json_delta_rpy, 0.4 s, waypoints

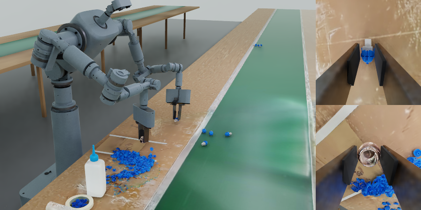R 346 -104 56, -2 -1 -100, 82 -57 -1, 38. L 416 276 40, 6 -35 -93, -99 12 -11, 24. Camera 987 -1685 865, -31 89 -34, 94 33 0

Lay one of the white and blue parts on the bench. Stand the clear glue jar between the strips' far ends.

{"right": {"position": {"x": 71.6, "y": -15.5, "z": -22.4}, "rotation": {"roll": 0.2, "pitch": -0.5, "yaw": 5.5}, "grip": 0.37}, "left": {"position": {"x": -0.4, "y": -0.6, "z": -0.7}, "rotation": {"roll": -0.3, "pitch": 0.0, "yaw": 0.0}, "grip": 0.21}}
